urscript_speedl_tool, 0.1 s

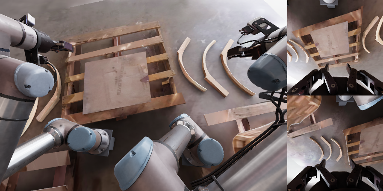R 379 447 356, 7 88 46, -99 2 11, 87. L -385 439 422, 5 86 51, -100 1 7, 66. Camera 1079, -5 92 39, 100 5 0

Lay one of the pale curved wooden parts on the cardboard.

speedl(in_tool([0.000, 0.000, 0.000, 0.00, 0.00, 0.00]), a=5) # right
rq_move(1) # right
speedl(in_tool([0.110, 0.226, 0.113, -0.04, 0.09, -0.08]), a=5) # left
rq_move(62) # left
